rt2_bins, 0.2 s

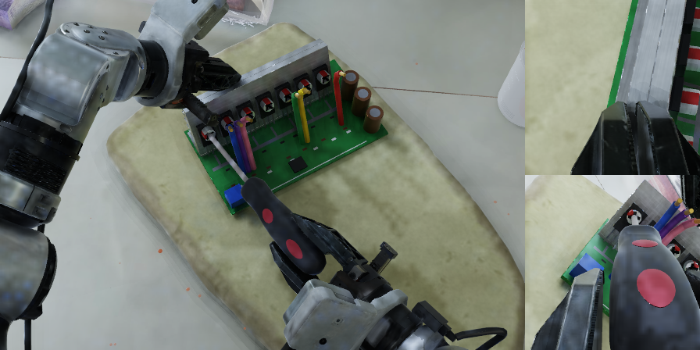R 260 -47 143, 72 67 -17, 62 -51 60, 26. L 436 18 118, 40 -61 -69, -71 -68 19, 0. Camera 79 -29 682, 40 2 -92, 4 -100 0

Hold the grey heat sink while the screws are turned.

0 128 128 127 84 101 149 207 128 128 128 128 128 128 255
